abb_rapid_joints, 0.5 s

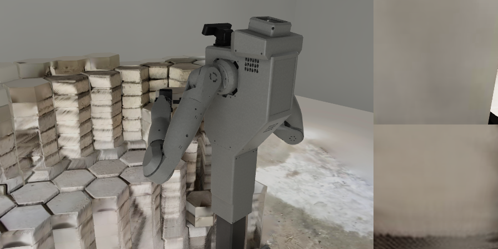R joints 17 -28 27 145 77 -11 24, 390 -15 1339, 84 54 2, -1 -2 100, 75. L joints -23 47 1 -146 -43 -5 27, 395 134 1344, 72 -67 -16, -12 11 -99, 76. Camera -1037 1148 1836, 73 -59 -34, -63 -78 0
T_ROB_R: MoveAbsJ [16.6,-28.3,27.1,145.0,77.2,-10.9,24.4], vmax, fine, tool0;
T_ROB_R: g_MoveTo 74.8;
T_ROB_L: MoveAbsJ [-23.4,46.5,1.3,-145.8,-43.3,-5.5,26.8], vmax, fine, tool0;
T_ROB_L: g_MoveTo 76.5;

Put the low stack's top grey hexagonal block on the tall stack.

T_ROB_R: MoveAbsJ [13.7,-27.3,28.1,144.9,79.6,-11.1,24.6], vmax, fine, tool0;
T_ROB_R: g_MoveTo 32.2;
T_ROB_L: MoveAbsJ [-21.1,46.6,2.7,-145.8,-42.9,-6.8,25.4], vmax, fine, tool0;
T_ROB_L: g_MoveTo 37.3;
